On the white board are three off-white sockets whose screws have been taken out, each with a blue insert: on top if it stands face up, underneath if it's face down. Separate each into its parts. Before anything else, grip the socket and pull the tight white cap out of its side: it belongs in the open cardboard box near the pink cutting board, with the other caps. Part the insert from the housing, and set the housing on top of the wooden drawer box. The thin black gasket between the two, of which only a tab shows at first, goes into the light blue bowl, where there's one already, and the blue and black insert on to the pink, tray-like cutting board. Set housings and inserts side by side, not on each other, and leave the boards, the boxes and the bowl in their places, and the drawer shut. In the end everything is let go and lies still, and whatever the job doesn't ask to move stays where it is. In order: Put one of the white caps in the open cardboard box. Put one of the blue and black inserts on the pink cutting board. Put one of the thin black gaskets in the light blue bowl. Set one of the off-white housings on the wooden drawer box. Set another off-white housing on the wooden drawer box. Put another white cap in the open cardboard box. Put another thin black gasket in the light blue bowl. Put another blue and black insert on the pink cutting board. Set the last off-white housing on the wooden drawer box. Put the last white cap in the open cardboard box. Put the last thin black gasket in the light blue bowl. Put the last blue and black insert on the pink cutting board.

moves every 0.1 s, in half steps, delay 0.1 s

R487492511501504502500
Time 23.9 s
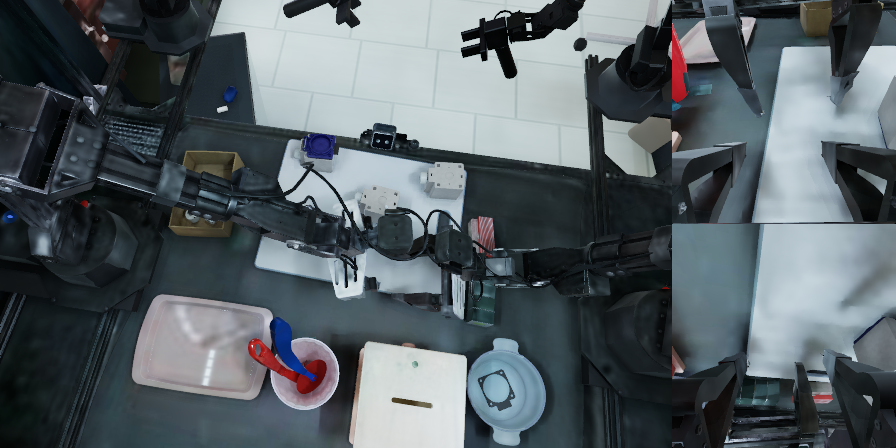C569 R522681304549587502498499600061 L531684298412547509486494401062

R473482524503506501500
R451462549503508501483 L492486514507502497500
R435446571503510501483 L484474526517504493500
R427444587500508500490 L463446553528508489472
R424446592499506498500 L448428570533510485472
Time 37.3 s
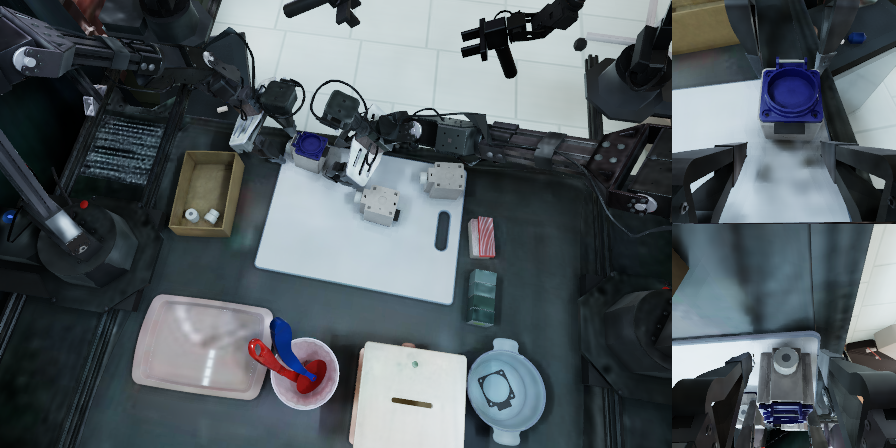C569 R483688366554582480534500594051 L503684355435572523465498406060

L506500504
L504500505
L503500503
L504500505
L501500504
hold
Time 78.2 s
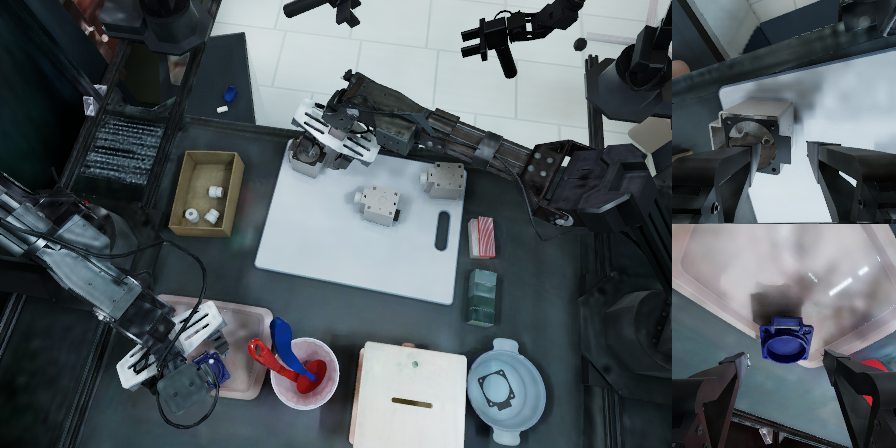C569 R454678263521593469582501558060 L499682355477596514413473542037

R536436542
R525458527
R517474510
R513484499 L501502502500500500463
R511486496 L499500503500500500463
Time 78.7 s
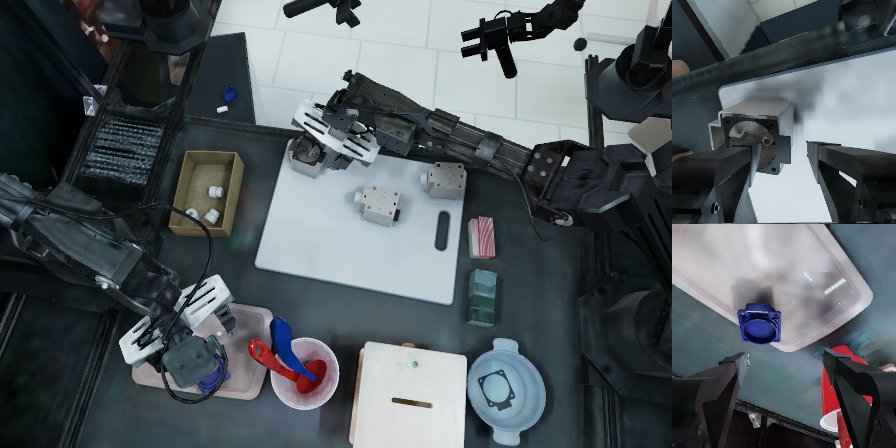C569 R458670269521593469581501558060 L499682355477596513413473542030

R511486496 L501500502500500500477
R511486496 L501500502500500500494
R507492497 L499498503502500499494
R506494498 L500500500500500500494
R504498500
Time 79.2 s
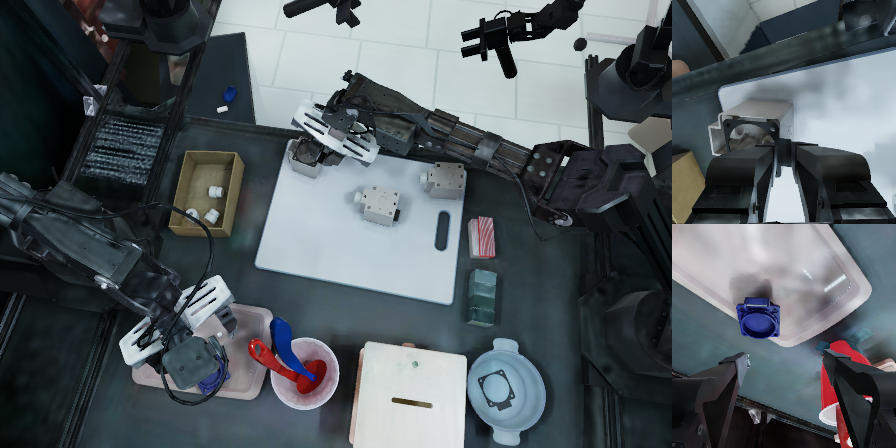C569 R459669268522592468581501558060 L499682355477596513413473542006

hold
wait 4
R509500522500494500500 L497478499503500501494
R518498545501488497500 L500456500504500505494
R532496586500476496500 L500430500505500507494
R537498616502468495500 L496406500508498510494
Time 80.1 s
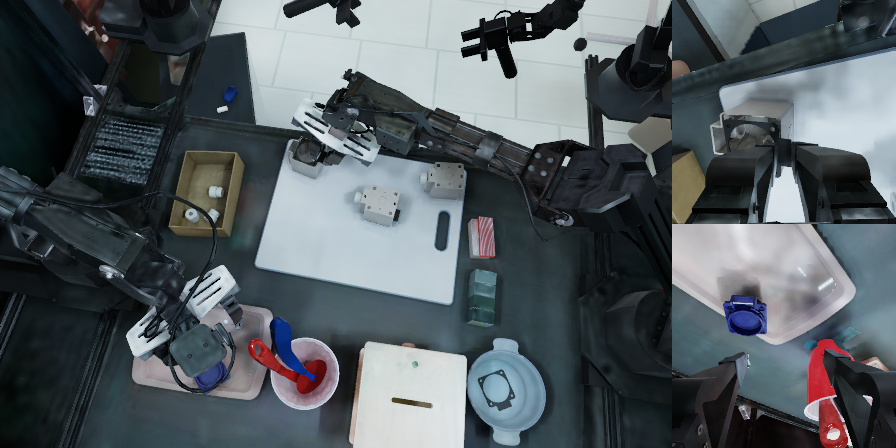C569 R462667273525592469578499562060 L499680355477596514413473542006

R542500640504462499500 L519428488504500505494
R542498645504460499500 L538450476500500500494
R544498644502462499500 L577470450494498491494
R549492642501466497500 L608478432492498486494
R552490643501470497500 L623478413492496484494
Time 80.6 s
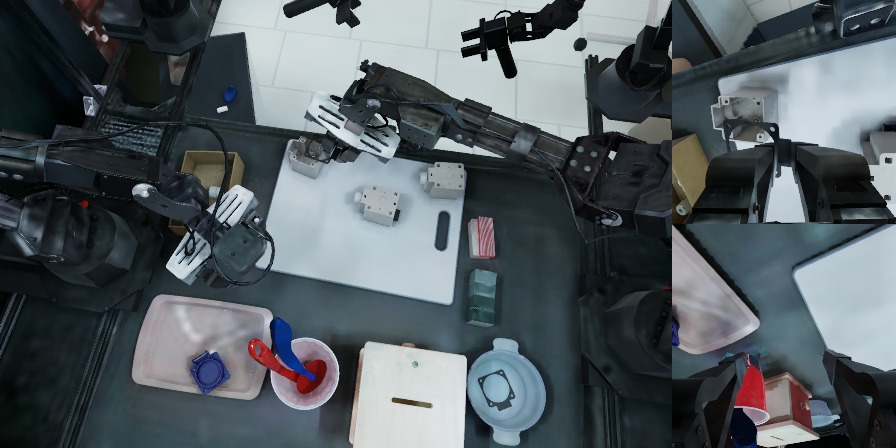C569 R473665303536591480559495581060 L508671349478597513413475542006

R552492643502474499500 L627482403492494486494
R554494642502480499500 L623492391492490486494
R556494641501484497500 L619494382493488488494
R554500642501488497500 L614502374494484490494
R554504642500490496500 L610504371497482493494
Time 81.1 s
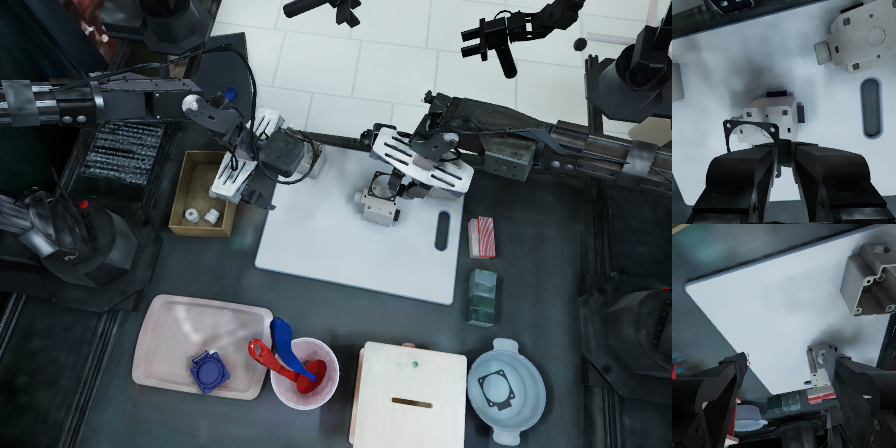C569 R485664335541590488545492589060 L535668328488599506409486539006

R547516625 L608508369498480494495
R542526608497498499500 L605512368498476494495
R527538563 L600518366499470496495
R513544527 L597520365499466498495
R505528507 L593528358499458498495
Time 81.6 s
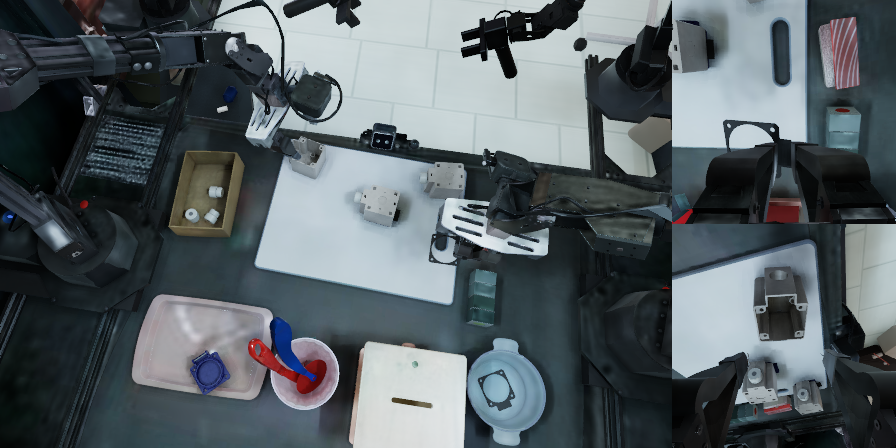C569 R493670359542590489542491590060 L557667300488599504404488524006

R501512497 L590532357500452500495
R498504494 L580540354500440496495
R497504493 L573546351500432494495
R498500494 L550556360500432485495
R496502495 L535566370502434478495
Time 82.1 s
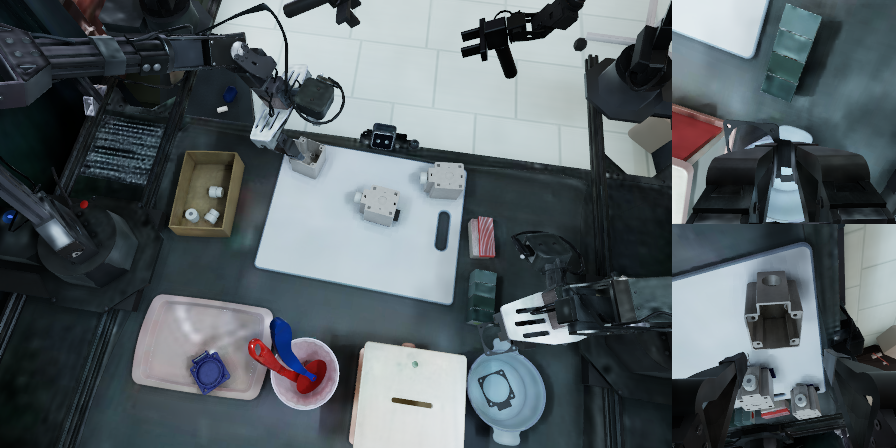C569 R494672360543590489542491590060 L572672269486599499402486483006

R496502495 L518572414503456480495
R497502493 L509576451502478484495
R497500497 L500570483503492490495
L502570495503498492495
L507550497502498493495
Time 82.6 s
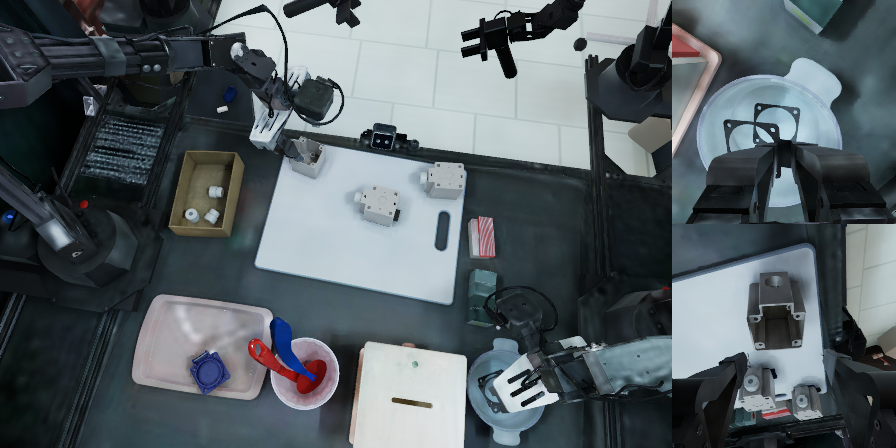C569 R494673359543590489542491590060 L573684254494600497409493460006

L513530499502498493495
L515520500502498493495
L513516501502498493495
L513516501502498493495
L515516500502498493495
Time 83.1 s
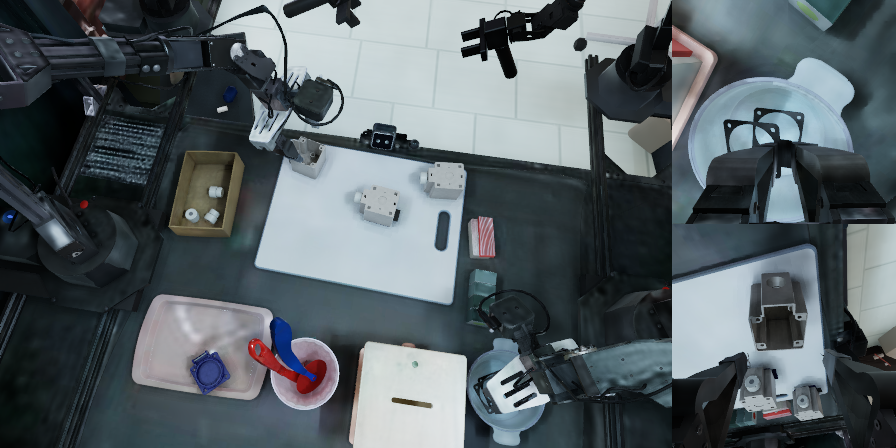C569 R494673359542590488542492590060 L573688254494600497409493460006

L511512500
L506506500
L504502499
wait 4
R499516498499500503500 L501500502502502499514
R497530497496500506500 L500500500500500500510
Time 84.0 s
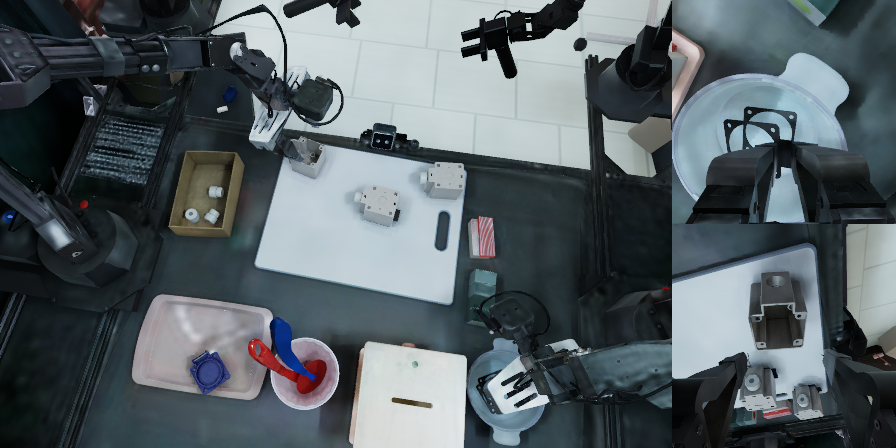C569 R494672359543590489542491590060 L574689254497600498409496459007

R495544493493500509500 L501502502500502500507
R492552490492500512500 L498500501
R493550492492500512500 L493480498
R493548492492500512500 L487458494
R499534496495500509500 L474434495498498505500
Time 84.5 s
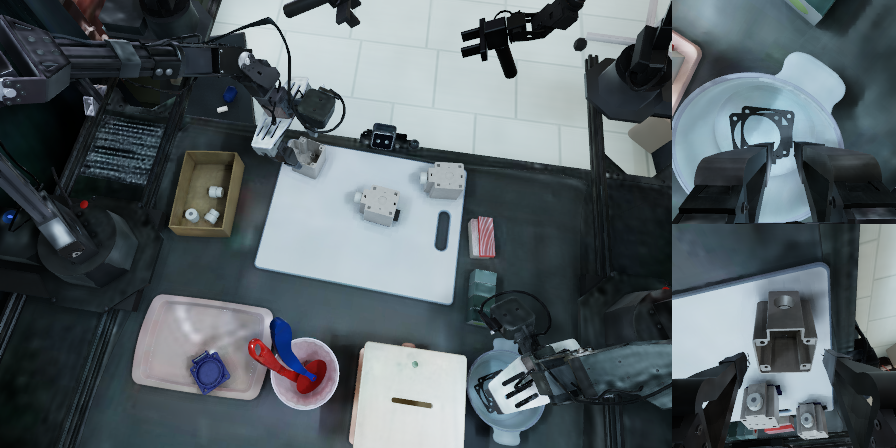C569 R492680359537592485542498591060 L575688254498600498409497459015

R505518502 L466422496495496510500
R509508501 L457406517492488533500
R509504501 L450396541487482555500
R509500501 L438400576494484562540
R509500501 L434414599502488559540
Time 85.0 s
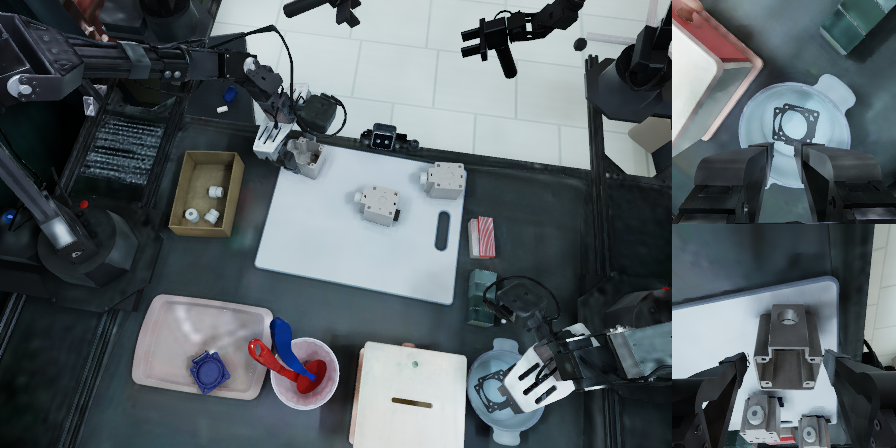C569 R492683358535592484542500591060 L568670257477597492417476450021

R509500501499502498479 L429438614512488547533
R507502502500500500479 L426452624518490540514
R503502501500500500487 L424468629525488531505
R503500501500500500488 L421474632530488527500
R500500500500500500488 L422488634532484522500
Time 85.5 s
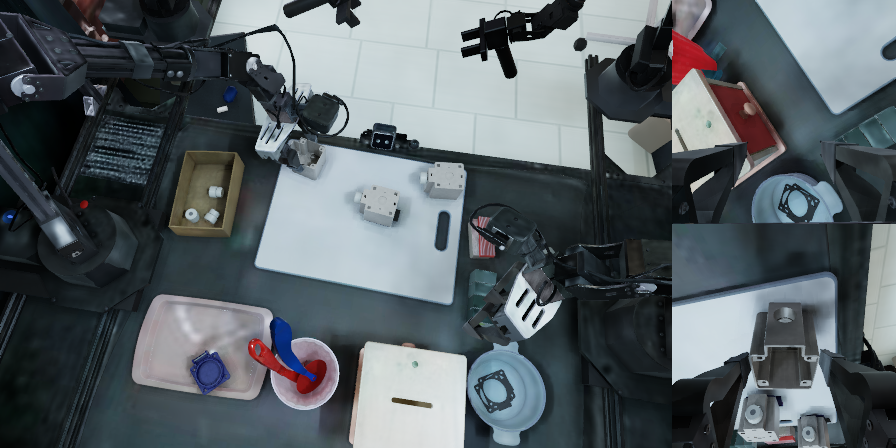C569 R493683358535592484542500591053 L554660281450586498435461435060

L420492635535482518500
R500476500502502495490 L422500636538480515500
R500450500507504491490 L423504638539478512500
R501450502507502491490 L426510639542478509500
R498468501505502496490 L428516638544478508500
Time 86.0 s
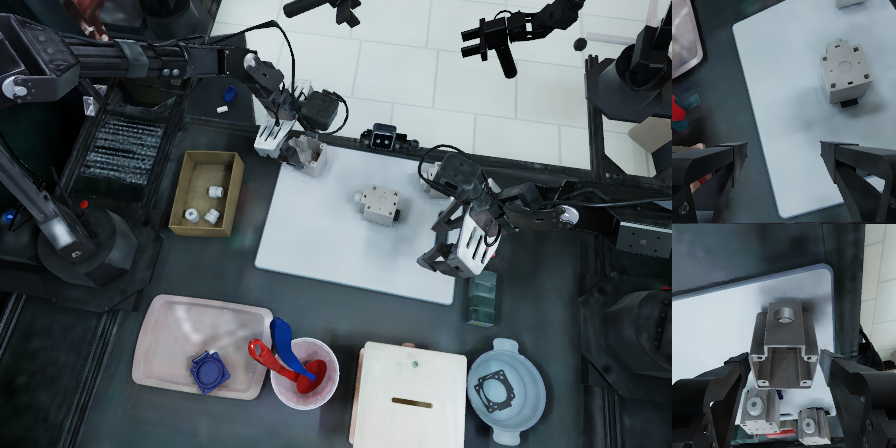C569 R493680358537592485543498590053 L539663308442581510454478414060

R496488500 L435524624543478505500
R498492501 L440528616540480504500
R498492501 L459528576525488503500
R500490500 L478526547510498505500
R498494501 L488508524502504506500
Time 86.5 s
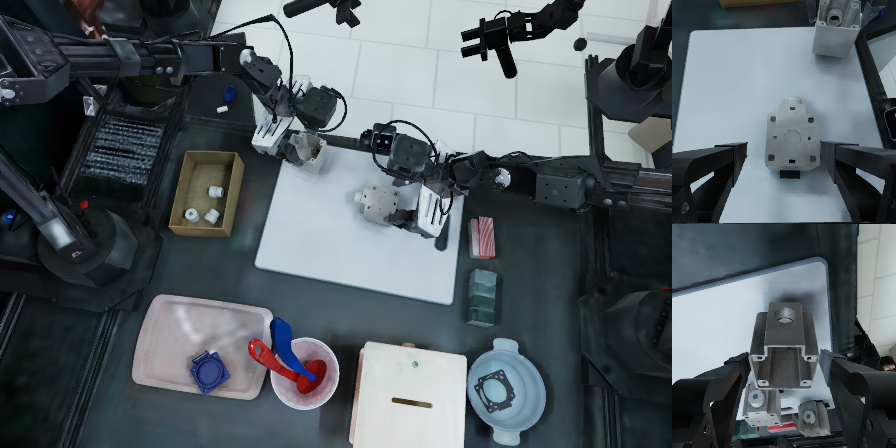C569 R493678359537592485544497590053 L529673328440577520471502404060

L492492518502504506500
L493482516502504506500
L493482516502504506500
L495482515502504506500
L493480516502504506500
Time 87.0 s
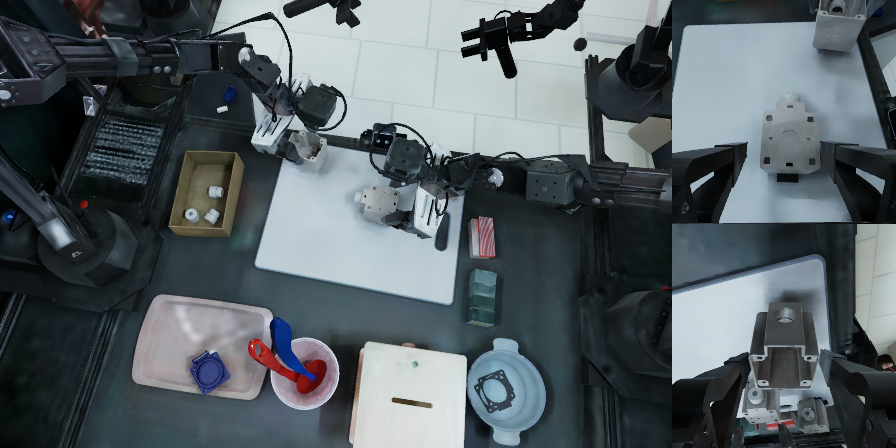C569 R493677359538591486543496590053 L528676329439577520471502404060

L496484512
L497486508
L498490505
L497492503
L498494501
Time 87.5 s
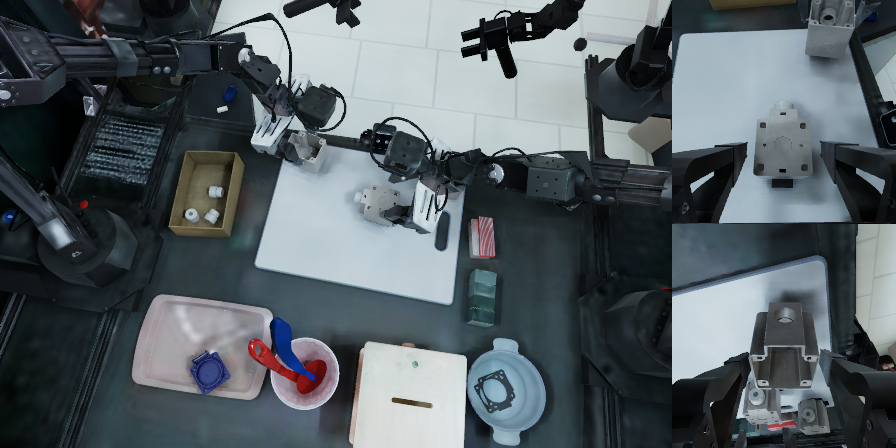C569 R493677358538591486543496590053 L527674330438576522470503405060

hold
hold
hold
hold
R502482482502498499490 L500512500
R503462464 L499526498497502497500
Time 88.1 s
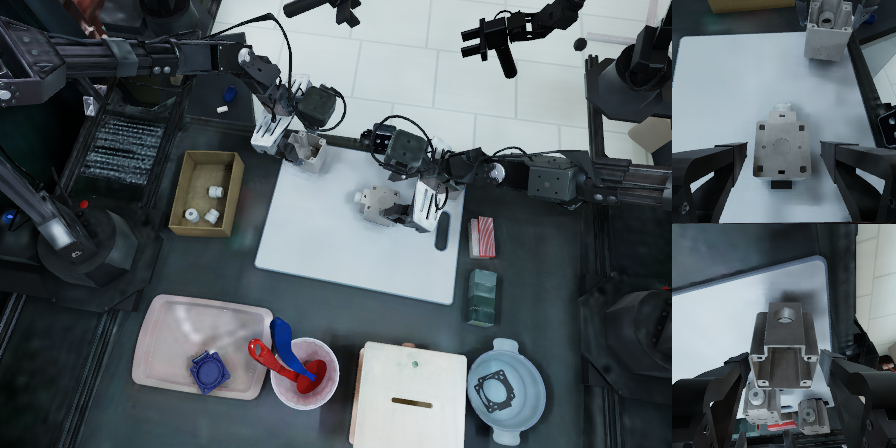C569 R493677358538591486543496590053 L527673331438575522469503405060

R508432428501496497490 L501540497493502494500
R509412402501496497490 L505550496493502492500
R513406381 L502546499493502492500
R516410371 L502546499493502492500
R519422362 L502534499496502495500
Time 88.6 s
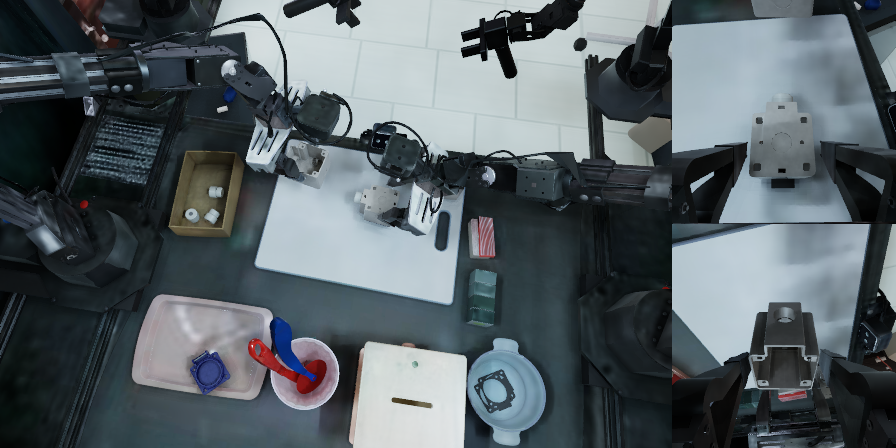C569 R495660340540591488538495592053 L527679331440578521468500405060

R524426359502506499490 L502522499
R533432356501508497490 L503514497
R537440354502506499490 L504514494
R541452353501504502490 L504514494
R543460348 L504516494
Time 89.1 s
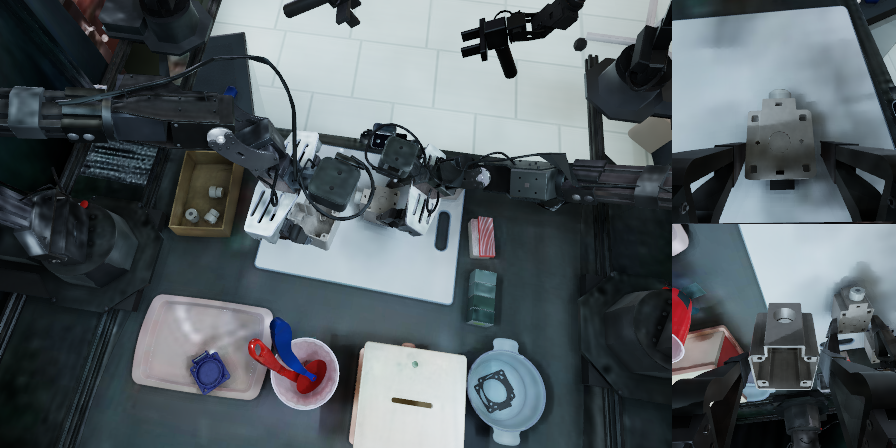C569 R499646308538592487539497592053 L527681331441578521466500406060

R547474346500500504490 L502512495
R549480345500496504490 L502506495
R553488346501492502490 L503504497499498498479
R556494347502488499490 L503506497499498498479
R560506347501484497490 L503504497499498498487
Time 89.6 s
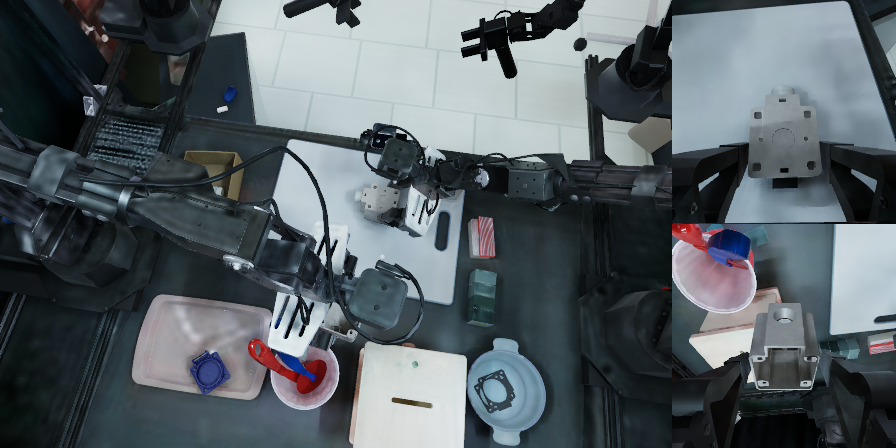C569 R508642274534593487534500594053 L527682331442579520467500406053

R562516347501480497490 L503504497499500498488
R564528363500478496490 L502502499499500498488
R566536377500474496490
R553542421502482495490
R534546456502490495490
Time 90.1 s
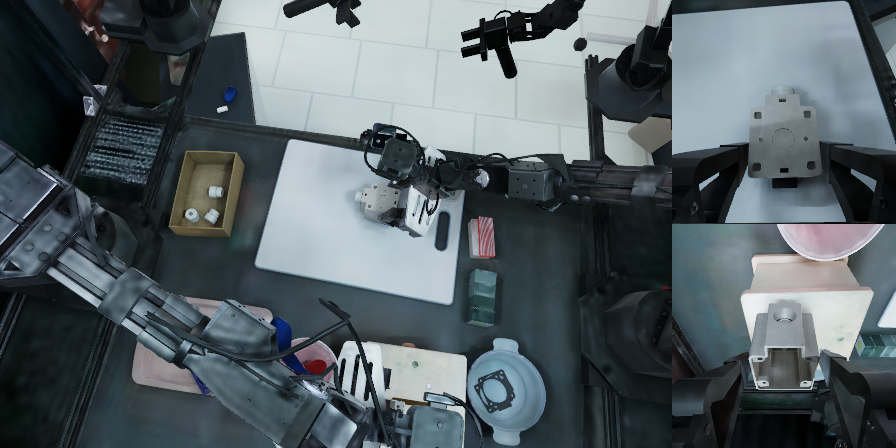C569 R518649244535593493517500598053 L527682331442579520467500406053

R523546487502496495490
R517544493500498494490
R510532498
R507518502
R505506502
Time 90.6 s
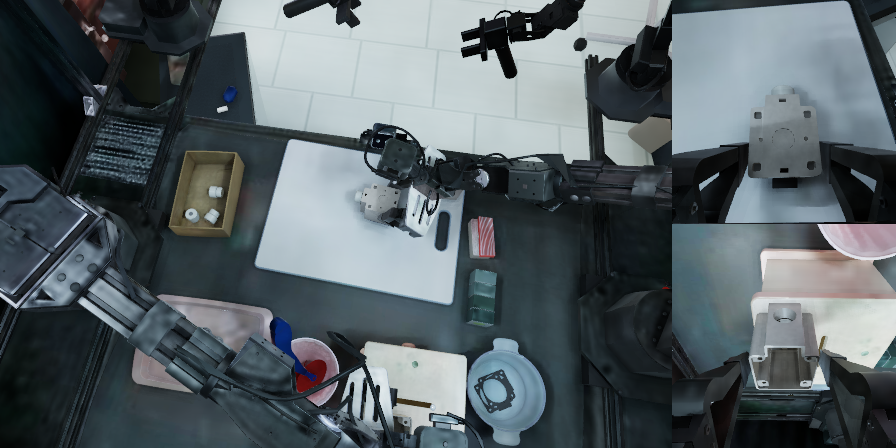C569 R521657240537593494514500599053 L527682331442579520467500406053

R506504504
R506504504
R505504502
R503504501
hold
R503504501
